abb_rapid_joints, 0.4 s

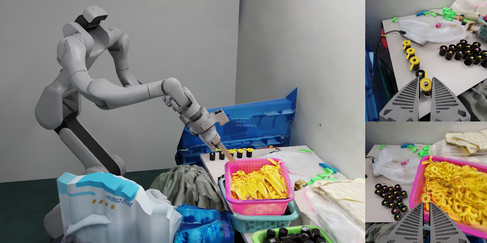R joints 1 -36 -42 -77 41 -64 15, 732 -172 191, 53 30 -80, 51 -86 1, 14. L joints 51 17 15 -115 -55 58 51, 564 178 73, 67 5 -75, 8 -100 1, 29. Camera 1068 -1665 907, -32 88 -34, 94 34 0
T_ROB_R: MoveAbsJ [1.3,-35.8,-41.8,-77.2,41.5,-64.3,15.0], vmax, fine, tool0;
T_ROB_R: g_MoveTo 13.7;
T_ROB_L: MoveAbsJ [50.8,17.4,14.9,-114.6,-54.9,57.6,50.6], vmax, fine, tool0;
T_ROB_L: g_MoveTo 28.6;

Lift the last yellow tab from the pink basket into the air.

T_ROB_R: MoveAbsJ [1.3,-35.8,-41.7,-77.0,41.8,-64.5,15.0], vmax, fine, tool0;
T_ROB_R: g_MoveTo 15.2;
T_ROB_L: MoveAbsJ [51.1,16.8,14.3,-114.7,-53.9,58.1,50.2], vmax, fine, tool0;
T_ROB_L: g_MoveTo 22.4;
